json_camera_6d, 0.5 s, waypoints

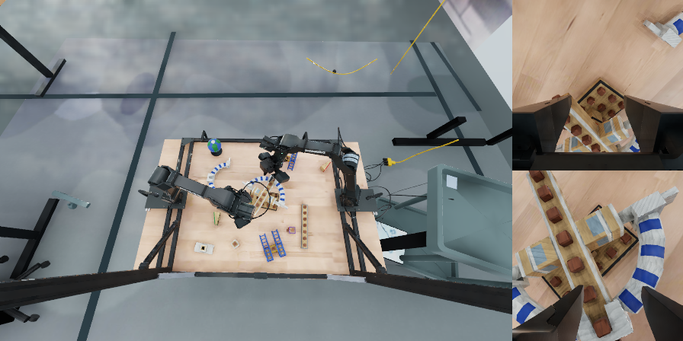R 61 33 978, -33 70 63, -53 -69 48, 42. L -88 174 913, 11 23 97, -50 -83 25, 55. Camera 1046, 0 -41 -91
{"right": {"position": [0.061, 0.033, 0.978], "rotation": [-0.777, 0.175, -0.604, -0.533, -0.693, 0.485], "gripper": 0.042}, "left": {"position": [-0.088, 0.174, 0.913], "rotation": [-0.857, 0.515, -0.024, -0.503, -0.826, 0.253], "gripper": 0.055}}

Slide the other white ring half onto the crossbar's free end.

{"right": {"position": [0.080, 0.036, 0.968], "rotation": [-0.383, 0.084, -0.920, -0.822, -0.485, 0.298], "gripper": 0.035}, "left": {"position": [-0.155, 0.115, 0.946], "rotation": [-0.999, -0.033, 0.027, 0.041, -0.939, 0.341], "gripper": 0.051}}
